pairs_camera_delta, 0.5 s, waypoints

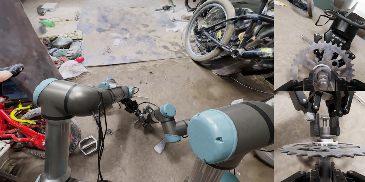R 59 215 990, -33 38 86, 66 -56 50, 23. L 11 156 989, 69 73 -6, -40 31 -86, 38. Camera 925, 0 -66 -75

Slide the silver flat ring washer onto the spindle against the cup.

R: position x=+0 y=+0 z=+0 rotation rx=+0.0 ry=+0.0 rz=+0.0 grip=-23 | L: position x=+1 y=+2 z=+0 grip=+15
